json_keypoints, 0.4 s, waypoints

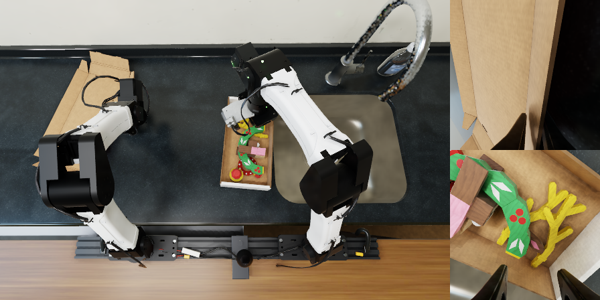R 366 -84 123, 0 -4 -100, 89 46 -2, 39. L 394 379 26, 18 68 -71, -21 -68 -70, 13. Camera 90 1 780, 26 1 -96, 0 -100 -1
{"right": {"points": [366.1, -79.1, 242.9, 340.3, -97.7, 123.5, 392.7, -70.7, 122.5]}, "left": {"points": [372.6, 298.1, 112.1, 390.5, 368.2, 14.9, 397.4, 390.6, 37.9]}}

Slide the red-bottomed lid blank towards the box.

{"right": {"points": [366.2, -79.6, 243.2, 340.6, -97.7, 123.7, 392.9, -71.1, 122.9]}, "left": {"points": [372.7, 290.6, 109.8, 394.0, 365.5, 17.9, 398.2, 379.0, 32.0]}}
